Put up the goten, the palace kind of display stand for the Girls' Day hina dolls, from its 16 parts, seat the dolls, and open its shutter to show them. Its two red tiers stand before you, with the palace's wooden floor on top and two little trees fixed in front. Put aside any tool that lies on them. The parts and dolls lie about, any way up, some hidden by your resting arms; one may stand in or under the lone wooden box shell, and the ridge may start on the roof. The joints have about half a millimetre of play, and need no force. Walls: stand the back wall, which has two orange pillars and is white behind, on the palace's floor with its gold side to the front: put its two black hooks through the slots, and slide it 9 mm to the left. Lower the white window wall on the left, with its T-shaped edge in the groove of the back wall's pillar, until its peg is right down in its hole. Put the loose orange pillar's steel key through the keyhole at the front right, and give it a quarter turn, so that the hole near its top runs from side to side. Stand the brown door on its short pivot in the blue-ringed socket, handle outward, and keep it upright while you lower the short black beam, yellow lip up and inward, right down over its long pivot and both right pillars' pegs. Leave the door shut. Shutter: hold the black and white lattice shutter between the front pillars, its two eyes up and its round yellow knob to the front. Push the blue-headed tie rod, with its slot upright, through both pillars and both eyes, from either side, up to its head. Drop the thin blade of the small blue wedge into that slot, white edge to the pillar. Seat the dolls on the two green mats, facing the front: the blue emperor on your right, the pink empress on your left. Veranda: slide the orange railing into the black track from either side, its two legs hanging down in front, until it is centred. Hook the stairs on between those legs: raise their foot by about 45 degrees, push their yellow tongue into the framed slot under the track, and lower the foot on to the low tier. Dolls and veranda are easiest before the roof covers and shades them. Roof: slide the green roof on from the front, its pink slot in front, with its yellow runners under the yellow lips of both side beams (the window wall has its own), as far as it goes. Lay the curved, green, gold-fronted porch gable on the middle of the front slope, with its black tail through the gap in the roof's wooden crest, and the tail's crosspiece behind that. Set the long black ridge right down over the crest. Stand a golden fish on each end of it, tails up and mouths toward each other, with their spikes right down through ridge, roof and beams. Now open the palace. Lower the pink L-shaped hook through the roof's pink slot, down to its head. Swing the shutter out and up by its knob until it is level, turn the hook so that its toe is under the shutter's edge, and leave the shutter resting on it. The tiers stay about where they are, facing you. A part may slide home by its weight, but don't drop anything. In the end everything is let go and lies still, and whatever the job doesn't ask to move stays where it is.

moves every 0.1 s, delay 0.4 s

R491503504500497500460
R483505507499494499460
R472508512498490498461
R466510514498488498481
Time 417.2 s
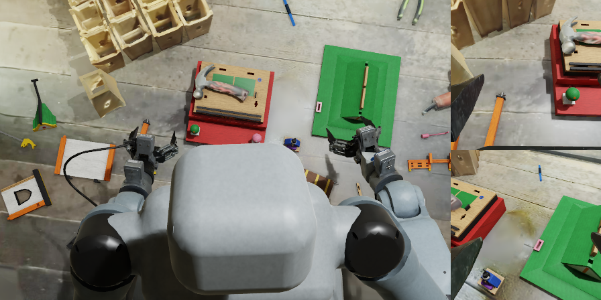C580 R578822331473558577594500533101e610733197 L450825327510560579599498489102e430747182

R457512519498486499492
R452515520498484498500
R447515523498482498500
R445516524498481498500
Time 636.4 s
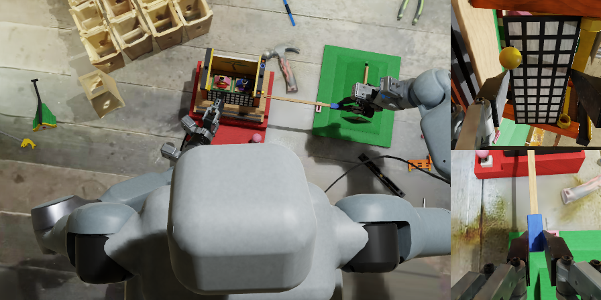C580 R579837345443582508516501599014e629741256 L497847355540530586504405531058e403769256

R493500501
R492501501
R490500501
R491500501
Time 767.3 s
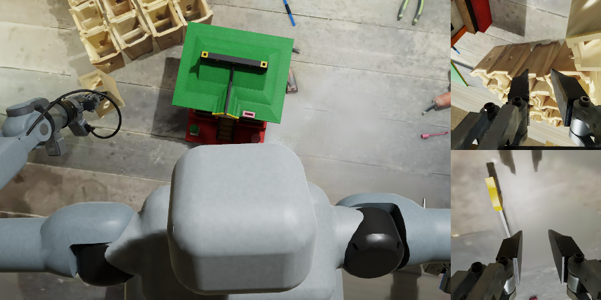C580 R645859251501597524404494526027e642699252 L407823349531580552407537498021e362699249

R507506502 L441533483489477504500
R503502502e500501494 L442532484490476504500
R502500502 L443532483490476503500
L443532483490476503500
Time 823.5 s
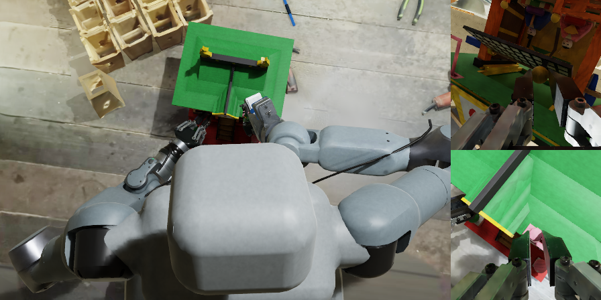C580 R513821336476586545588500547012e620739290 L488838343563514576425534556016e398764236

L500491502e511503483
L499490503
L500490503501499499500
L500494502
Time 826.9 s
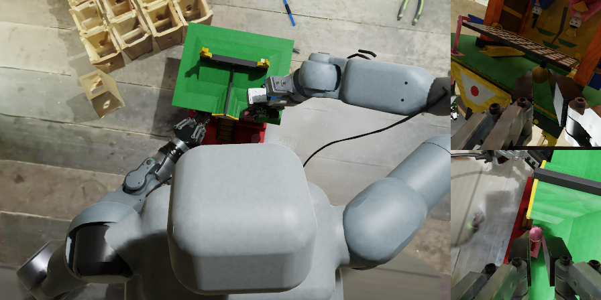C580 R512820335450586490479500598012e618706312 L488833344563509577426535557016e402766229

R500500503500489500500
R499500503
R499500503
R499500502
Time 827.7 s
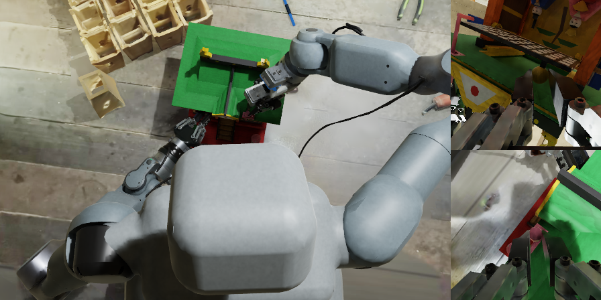C580 R513821335456586474450500587012e611705319 L488833344563509577426535557016e402766229

R499499502
R499499503
R499499503
R499499502
R499499502
R499499503
R499499503
R499499502
R499499502
R499499503
R499499503
R499499502
R499499502
R499499503
R499499503
R499499502
R499499502
R499499504 L500503499
R499500506 L499505498501500499500
R499500506 L499506498
R499500505 L500505498e510504493
R499499505 L500502498e509503493
R499499504
R499499504
R499499504
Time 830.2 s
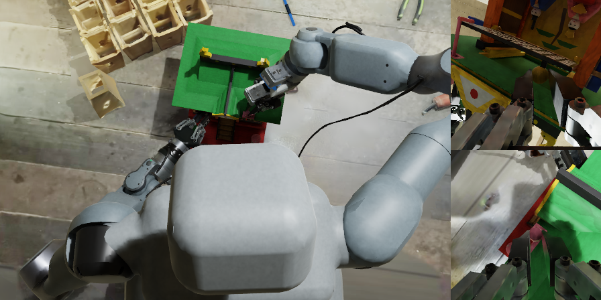C580 R513821335456586474450501586012e611705319 L488835343563508577426534558016e404766229

R499499504
R499499504
R499499504
R499499503
R500499502
R500499502
hold
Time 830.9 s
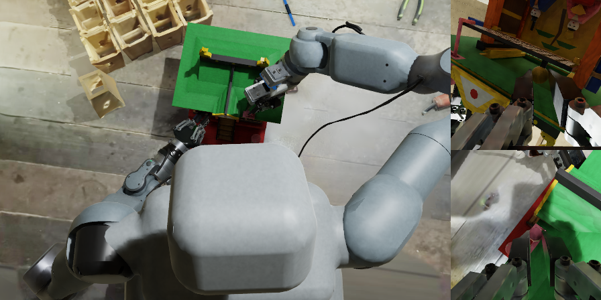C580 R513821336456586474450501586012e611705319 L488835343563508577426535557016e405767227

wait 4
R500499501501501500514 L501501500500500500514
R500500501501501500512 L501501500500500500509
R500500499500500500509 L501500500500500500507
R501501496
R501501495
R501502495
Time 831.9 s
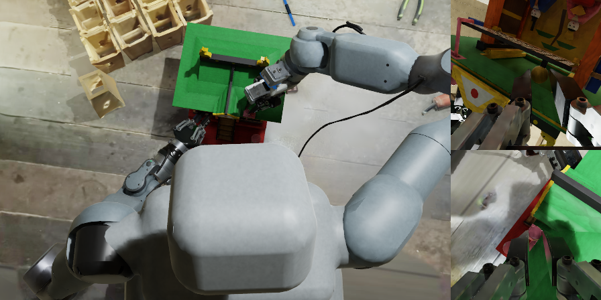C580 R512821337456586476451498587022e611705319 L488835343563508577426535557025e405767227

R501502495
R507494497500499500540 L493498493500501500540
R513486499501499501540 L486498485499501499540
R518482500503499502540 L476498478495502498540
R519482498504499502527 L473496475492503498526e482478479
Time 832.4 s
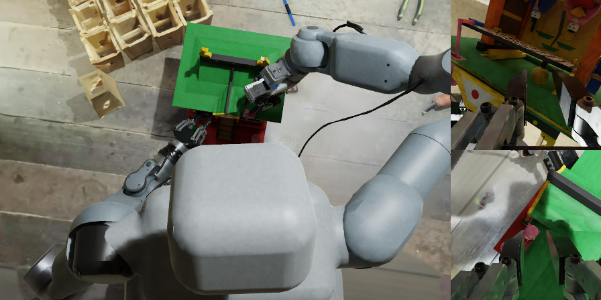C580 R512820337456586476451498587023e612704318 L488835343563508577426535557025e404766226

R521492492508499505516 L467494478484505496514e471470485
R523503488512498507507 L464492482478507492506
R529512478514497509500 L461489486476509492500
R529513476517497511500e535506442 L463490485475510491500
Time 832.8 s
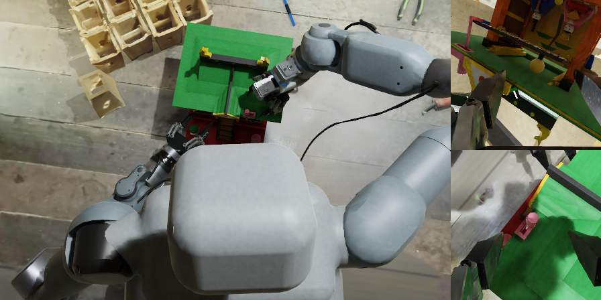C580 R519814339454586481450492586074e619701311 L480835335566512574429540557074e397760224

R532515474517498511500e531506438 L464490484475510491500
R530514475517498511500 L462492486475509492500
R529514477516498511500 L463494488477509493500
R529515477515498510500 L464495489479508493500
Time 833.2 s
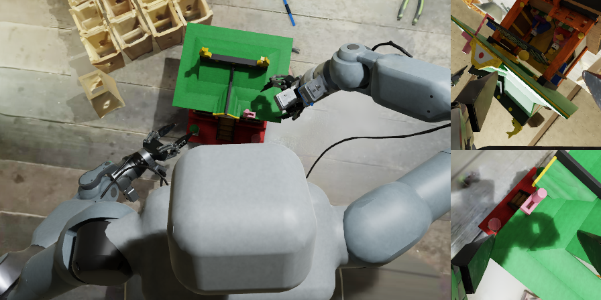C580 R530815338443582501450464579080e630700295 L466832327577527558442568545079e384746225

R528516481513499509500 L470497491482506495500
R528516482512499508500 L474499493484505496500
R527516483512499507500 L482499495489504497500
R528516483512499507500 L485501497492502498500
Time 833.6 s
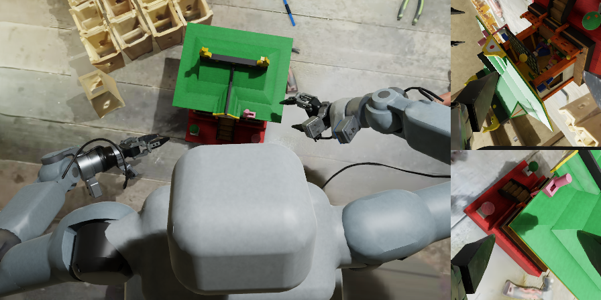C580 R541819333430568520456436562080e639701276 L453829320587533536457587525079e375737233

R527516484512499506500 L491501498496501499500
R527518485512499506500 L495501500
R525516486511499506500 Le496493506
R524517485510498505500e495523506 Le495493507
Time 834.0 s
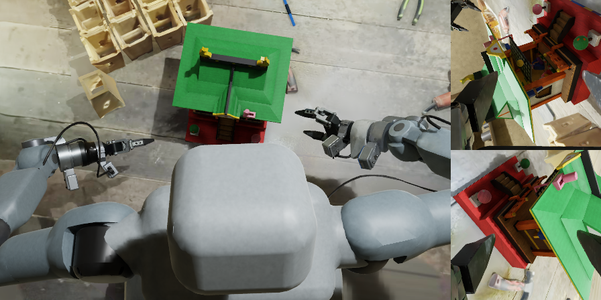C580 R550821329421553532464418546080e639703272 L445828318591534525462592511079e373735238

R521515487509499504500e495522504
R518513490508500504500
R513511491505499503500
R510510492503499501500
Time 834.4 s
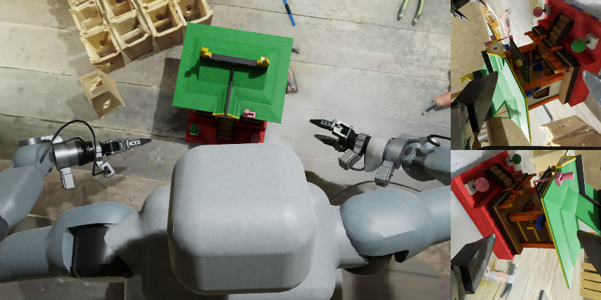C580 R559825325416537539472408528080e638709275 L444828318591534524462592510079e372734240

R505507494
R501506494
R499504495
R499504495
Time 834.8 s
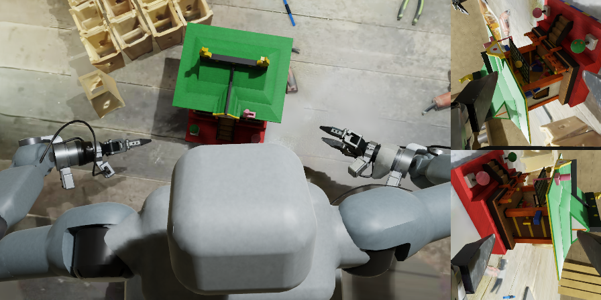C580 R564827323414529542477404518080e636715276 L444828318591534524462592510079e371733240

R500503495
R500503495
R499504495
R500504496
R500503496
R499503495
R499503495
R499503495
R499503495
R499503495
R499503495
R500503496
R500502498
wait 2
